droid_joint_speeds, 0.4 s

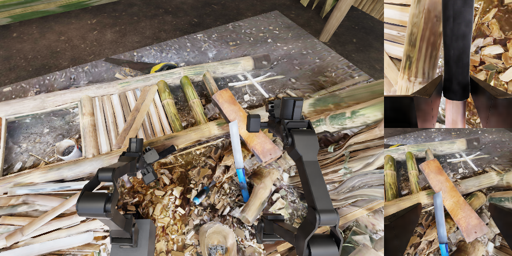R joints -1 70 73 -43 1 0, 354 -267 479, 77 -3 -64, -2 -100 1, 86. L joints -4 93 36 -7 3 56, 319 229 184, 43 -8 -90, -80 -50 -34, 28. Camera -100 34 1100, 56 -3 -83, -3 -100 1

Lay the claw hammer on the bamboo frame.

[0.00, 0.00, 0.00, 0.00, 0.00, 0.00, 0.00, 0.02, 0.33, 0.50, -0.15, -0.08, -0.17, 1.00]
